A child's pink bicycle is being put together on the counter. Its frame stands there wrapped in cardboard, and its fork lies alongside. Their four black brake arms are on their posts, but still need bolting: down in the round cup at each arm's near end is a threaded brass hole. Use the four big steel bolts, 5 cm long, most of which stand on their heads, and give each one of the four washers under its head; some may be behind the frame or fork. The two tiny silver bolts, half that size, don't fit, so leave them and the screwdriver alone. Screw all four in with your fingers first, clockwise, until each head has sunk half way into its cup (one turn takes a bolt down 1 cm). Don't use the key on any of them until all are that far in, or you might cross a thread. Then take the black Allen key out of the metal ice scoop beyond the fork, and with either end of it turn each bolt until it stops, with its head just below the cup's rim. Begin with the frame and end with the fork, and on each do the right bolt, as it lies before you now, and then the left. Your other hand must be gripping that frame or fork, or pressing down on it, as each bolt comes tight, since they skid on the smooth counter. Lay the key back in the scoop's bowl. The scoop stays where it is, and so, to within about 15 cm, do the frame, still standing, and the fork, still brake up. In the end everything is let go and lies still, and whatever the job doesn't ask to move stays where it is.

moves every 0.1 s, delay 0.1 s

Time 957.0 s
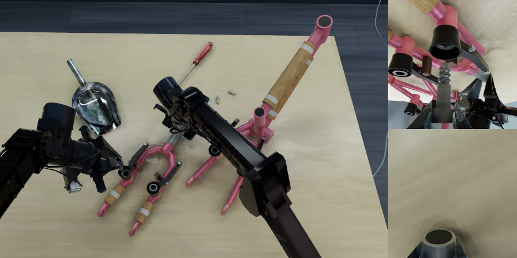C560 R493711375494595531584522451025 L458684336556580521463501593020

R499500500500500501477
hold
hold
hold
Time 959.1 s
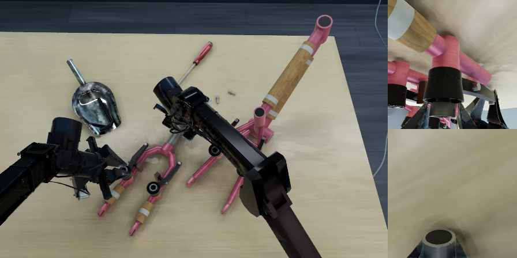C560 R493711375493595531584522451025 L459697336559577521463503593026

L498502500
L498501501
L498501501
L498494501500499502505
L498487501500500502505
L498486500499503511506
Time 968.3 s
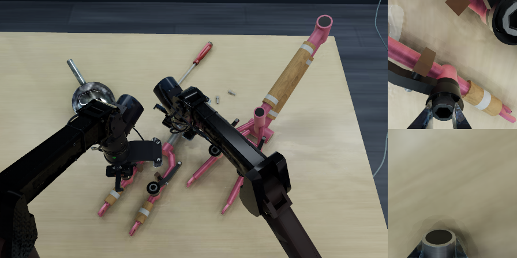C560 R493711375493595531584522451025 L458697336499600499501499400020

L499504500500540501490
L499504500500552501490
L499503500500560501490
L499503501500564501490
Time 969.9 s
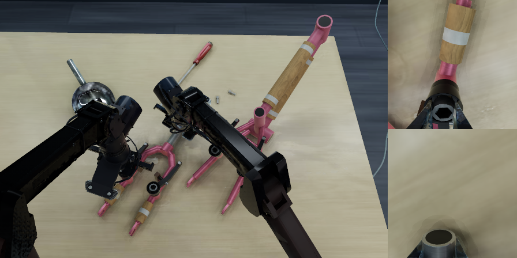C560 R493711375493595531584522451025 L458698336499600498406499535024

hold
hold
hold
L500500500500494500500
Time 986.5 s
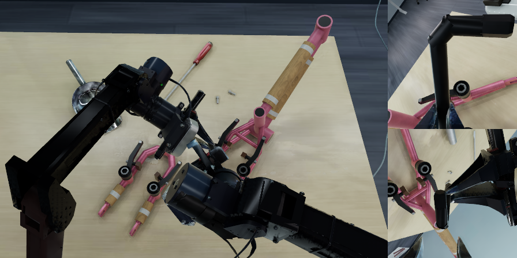C560 R514645318497568573445438556030 L512660334582545464443558442011

R499502501 L501502500
hold
hold
hold
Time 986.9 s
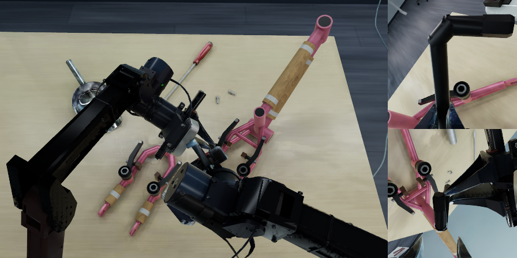C560 R514645318497569573445438556030 L512660334582544463443558442011

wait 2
R499502501500499501500
R499504503501498502500
R498507507501498503500
R497507511501498504500
R497509512
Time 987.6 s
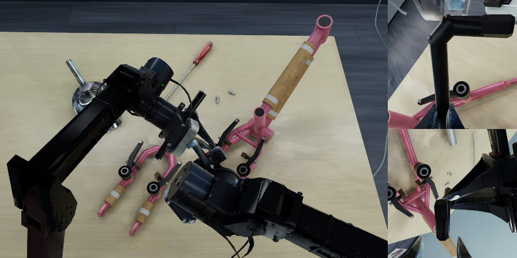C560 R513649321495568573445437555030 L512660334582544463443558442011

R497509512
R497508510
R497507510
R497503506
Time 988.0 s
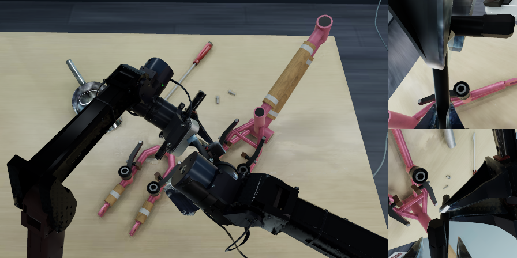C560 R513653325494568573445436554030 L512660334582544463443558442011

R498501502
R498500499499499500471
R499500499499500500471
R499500499499500500485
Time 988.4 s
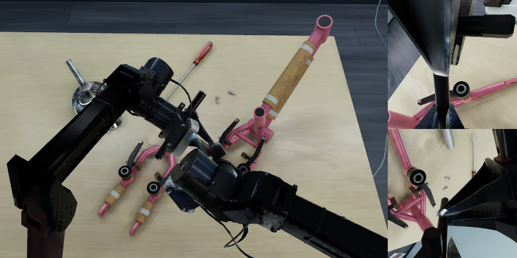C560 R513653326494568573445436554010 L512660334582544463443558442011

R499499499500500501491
R499499499500500501491
R499499499500500501491
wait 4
L500500500501500500514
L500500500501500500514
L500500501501500500511
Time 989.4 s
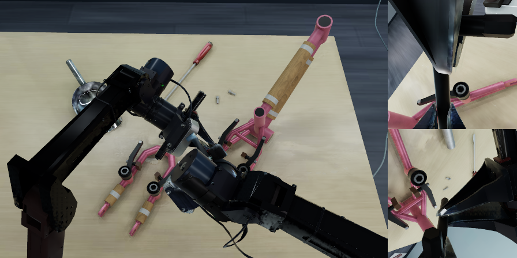C560 R512653326493568573445436555010 L513661334582544463443558442022

R501499502
R502499502
R502499502
R501499501
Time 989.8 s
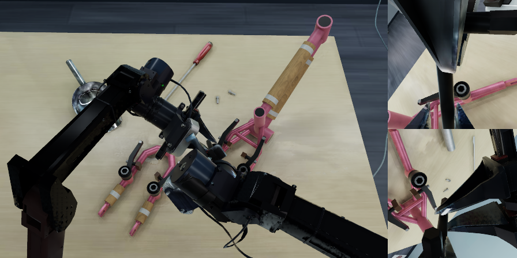C560 R512653326493568573446436555010 L513660334582544463443558442023

R502496496500500498491 L494497502
R503492492499499497491 L489495504
R509499494492496489491 L479492509
R515509499486494480491 L471491513
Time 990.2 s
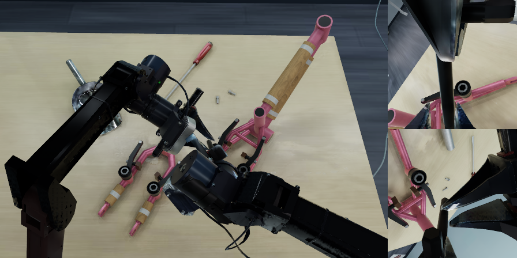C560 R513650324494570572443439555010 L509658336582545464443559443023

R523522502476489473491 L474507504501499503500
R530528502470486469491 L481524493502498506500
R530525498470486474491 L491537489506496508500
R528521494471487479491 L495541491509493509500
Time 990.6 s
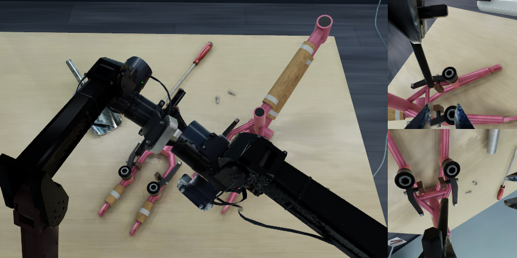C560 R522657328513587548422479559010 L501664334580550466441556442023

R520514492477490486491 L499544491508488511500
R515510492483493491491 L502545492506483512500
R508506492490495495491 L505543493502477511500
R504504494494497497491 L507541493499472510500
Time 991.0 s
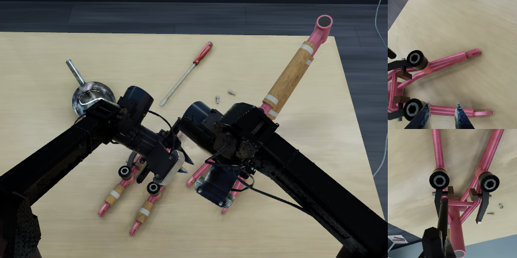C560 R528660327520593532416500555010 L500682327576563483443550435023

R501503495496499498491 L510538491495465508500
R501503496497499499491 L512535490492460505500
R501503496497499499491 L513528489489456500500
R501502496497499499491 L512523490487453496500
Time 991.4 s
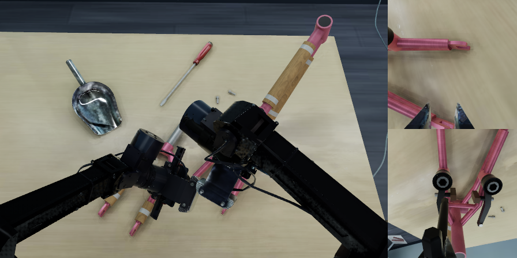C560 R528660327521593531416501554010 L504697319570571508472538412023

R502502496 L513516491486451491500
R501501498 L512512491486450487500
L514506491487449483500
L515502491487449479500
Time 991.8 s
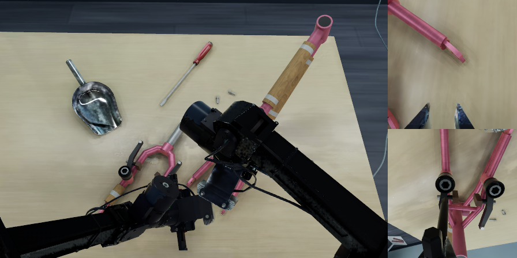C560 R528661326521593529415503553010 L508704311564568536528522407023

L515498493491455479500
L513498494494461481500
L510496498498471485500
L507495500500478488500
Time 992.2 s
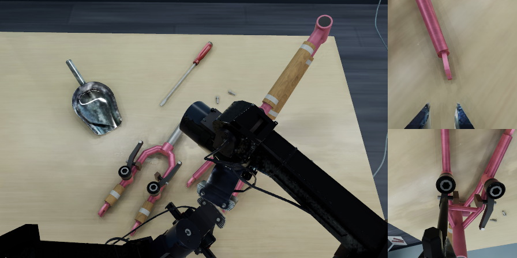C560 R528661326521593529415503553010 L514705306556560557569505427023

L503493504501487492500
L500495505501493495500
L499496506502496497500
L499496506502496498500
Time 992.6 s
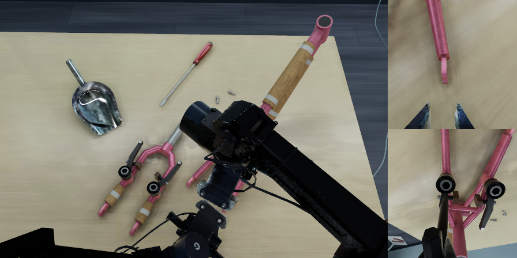C560 R528661326521593529415503553010 L516704305554557562575501434023

L499497505502496499500
L498498505502497499500
L499498503
L500499502
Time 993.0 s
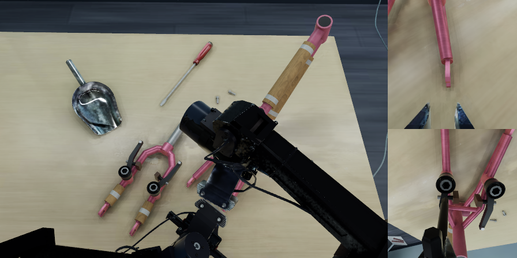C560 R528661326521593529415503553010 L515704306553556564576501435023

hold
hold
hold
hold
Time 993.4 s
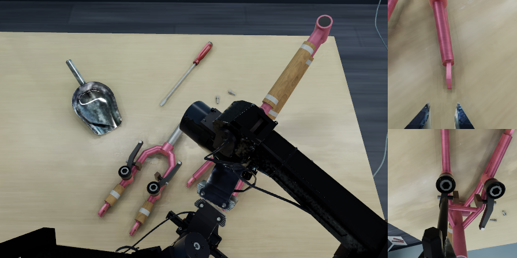C560 R528661326521593529415503553010 L515704307553555564577501436023

L504503504
L509506507
L515509511500499500496
L519510513
L517510513500500499495
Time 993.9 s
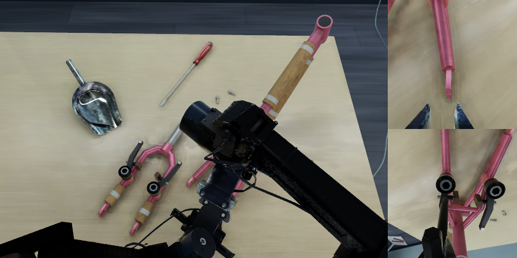C560 R528661326521593529415503553010 L519708311551556565578501438020

L514508511
L512506509
L511506509
L507503505
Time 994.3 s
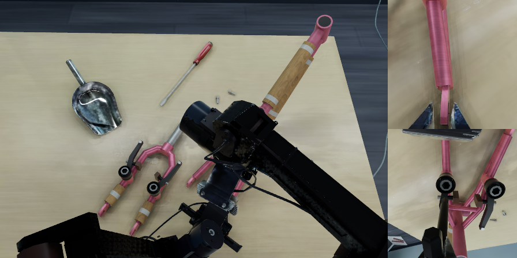C560 R528661326521593529415503553010 L523711315551556566579501438018

L504500501
L503499499500502500482
L503499499499502500482
L502499500500501500494
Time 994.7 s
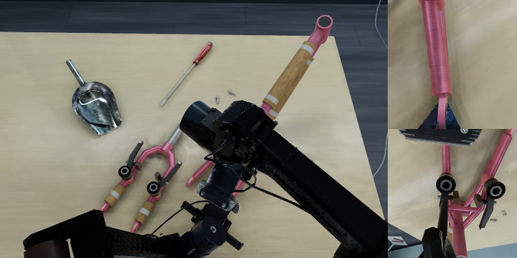C560 R528661326521593529415503553010 L524712316552556565578501437005

hold
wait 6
R500502500499496498491
R500504500498492497491
R501508500495482494491
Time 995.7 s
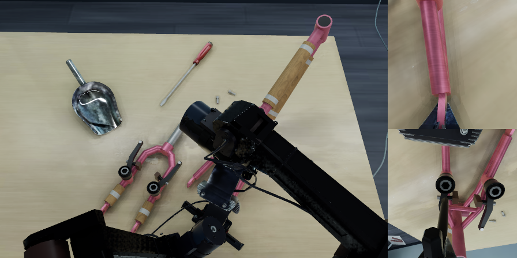C560 R528661326522593528413505550010 L524712315552556565578500437005

R500511500493475492491
R500511501493473492491
R500510501493473492491
R501508501495480494491
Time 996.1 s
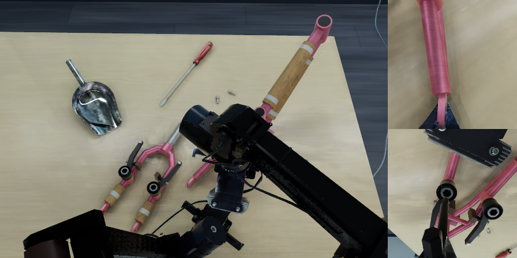C560 R528666326523594526404518520010 L524712315552556565578500437005

R501507501497487497491
R500504501499494499491
hold
hold
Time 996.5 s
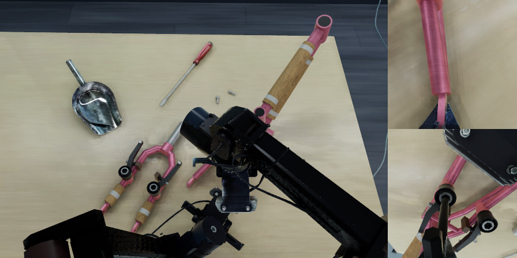C560 R528668326523594526403521509010 L524712315552556565578500437005

hold
R501501500
R501504501
R501505502
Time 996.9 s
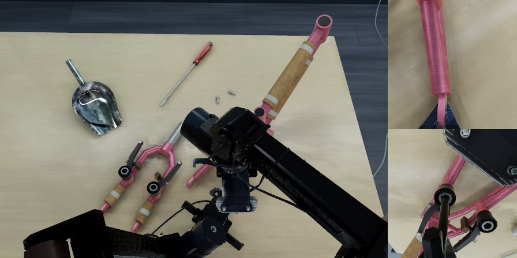C560 R529668326523594526403521508010 L524712315552556565578501437005

R502505503
R502505502
R502505502
R501503501
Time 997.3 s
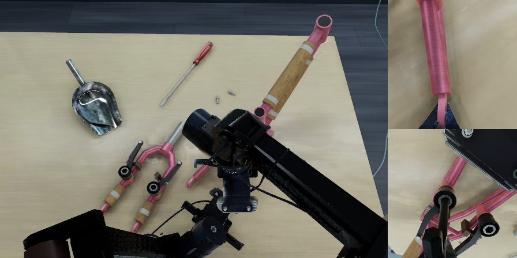C560 R529671327523594526403521508010 L524712315552556565578501437005

hold
R500500500502507502491
R499500500503513504491
R499500501507528508491
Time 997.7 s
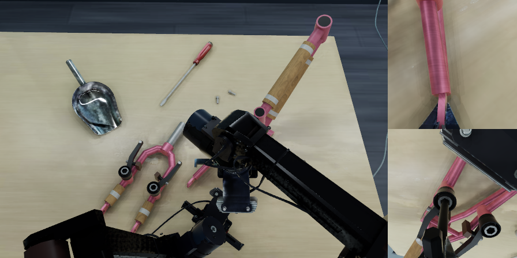C560 R529671327523594526403519515010 L524712315552556565578501437005

R498500501509539511491
R497501501512550514491
R497501502513557515491
R497501503514561516491
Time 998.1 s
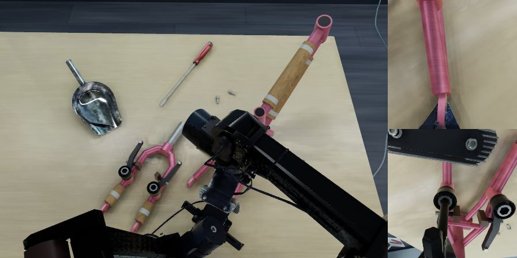C560 R529671327523594526425500566010 L524712315552556565578501437005

R498501503514562516491
R499501503515562517491
R499501503515562517491
R499500504515562517491
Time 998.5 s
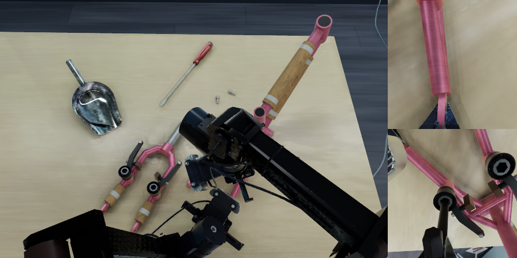C560 R528671327524594526492476597010 L524712315552556565578501437005

R500500504515563517491
R501500504514560516491
R501500503513557516491
R501500503511548513491
